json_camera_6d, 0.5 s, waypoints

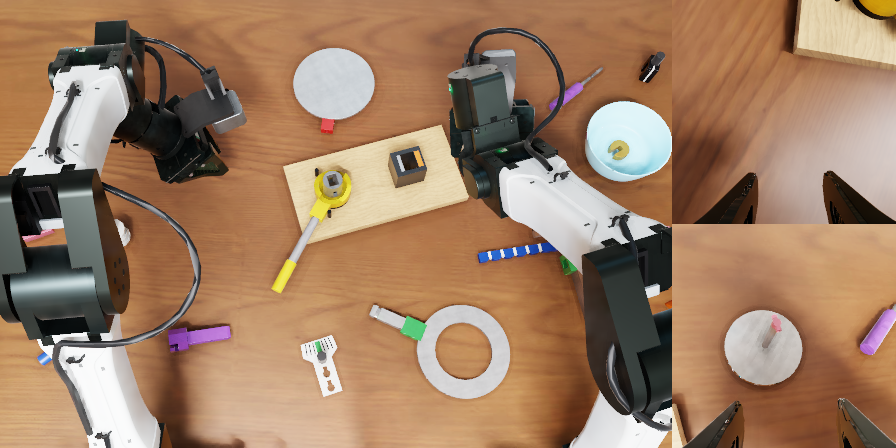R 218 -151 909, 27 -43 86, 96 3 -29, 41. L -164 -86 907, 52 26 81, 36 79 -49, 30. Camera 898, 0 -33 -94
{"right": {"position": [0.218, -0.151, 0.909], "rotation": [-0.102, -0.903, -0.417, 0.957, 0.025, -0.289], "gripper": 0.041}, "left": {"position": [-0.164, -0.086, 0.907], "rotation": [0.774, -0.549, -0.314, 0.364, 0.793, -0.489], "gripper": 0.030}}

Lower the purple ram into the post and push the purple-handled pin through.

{"right": {"position": [0.308, -0.172, 0.958], "rotation": [0.442, -0.630, -0.638, 0.661, 0.710, -0.244], "gripper": 0.041}, "left": {"position": [-0.164, -0.086, 0.907], "rotation": [0.775, -0.548, -0.315, 0.363, 0.794, -0.488], "gripper": 0.030}}
